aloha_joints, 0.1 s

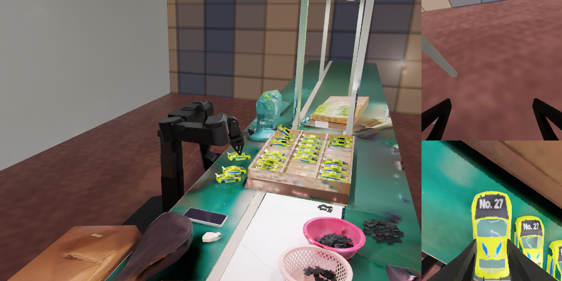R joints -103 30 90 -135 -114 -71 64, 434 -72 86, 20 14 -97, 55 -83 -1, 35. L joints 6 -8 -1 86 1 1 -35, 610 263 -228, 84 8 -53, 1 -99 -12, 99. Torso joints 200. Base. Camera 944 -1833 815, -33 88 -34, 93 35 0
[0.106, -0.142, -0.018, 1.507, 0.018, 0.018, -0.611, 0.99, -1.798, 0.515, 1.569, -2.349, -1.990, -1.236, 1.116, 0.35, 0.200, 0.000, 0.000, 0.000]

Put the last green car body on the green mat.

[0.106, -0.142, -0.018, 1.507, 0.018, 0.018, -0.611, 0.99, -1.770, 0.515, 1.593, -2.357, -1.965, -1.238, 1.080, 0.00, 0.200, 0.000, 0.000, 0.001]
